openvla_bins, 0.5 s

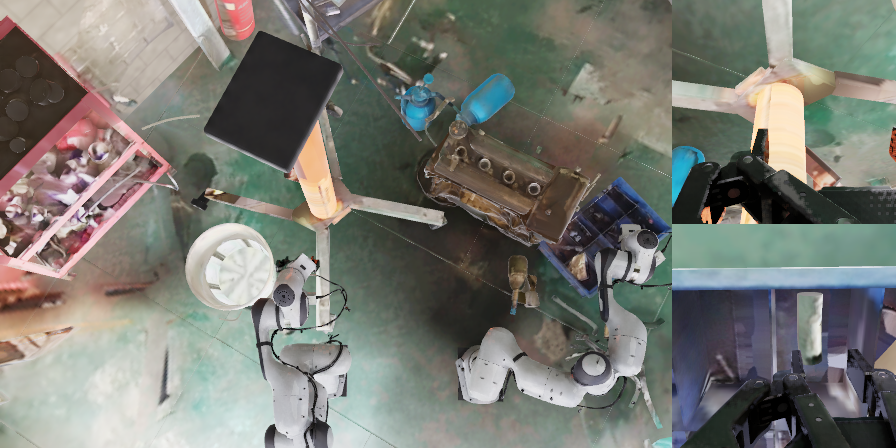R 1063 126 2374, 10 22 97, -77 63 -6, 37. L -128 124 2212, 9 -28 96, -100 1 9, 87. Camera 2567, -10 -22 -97

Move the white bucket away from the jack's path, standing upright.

125 120 92 128 128 128 108 128 128 128 128 128 128 255
